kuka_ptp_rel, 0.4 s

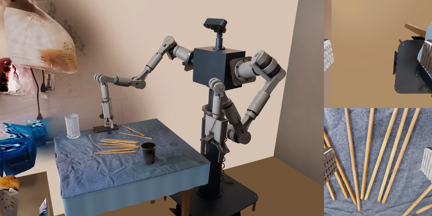R joints -41 93 111 -60 4 109 35, 575 -252 89, -5 5 -100, -53 -85 -2, 81. L joints 43 93 -98 -108 -23 149 -29, 377 425 166, 0 -1 -100, 0 -100 1, 81. Camera 1167 1184 794, -53 -78 -34, -83 56 0

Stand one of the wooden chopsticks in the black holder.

R: PTP_REL {A1 5.77, A2 -0.13, A3 -7.05, A4 15.83, A5 4.29, A6 -9.79, A7 6.00}
